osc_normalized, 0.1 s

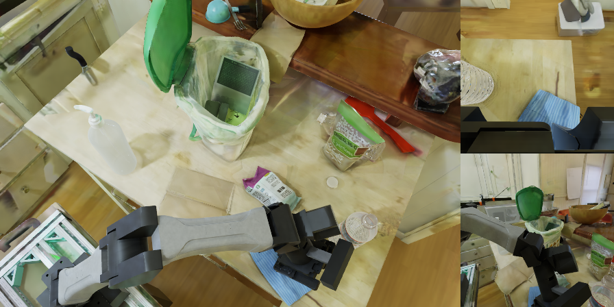R 381 -347 33, 6 -53 -85, -99 -14 2, 54. Camera 187 -299 829, 35 29 -89, 65 -76 1

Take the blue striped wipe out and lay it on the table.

[0.002, 0.064, 0.067, -0.012, -0.002, -0.031, -0.47]
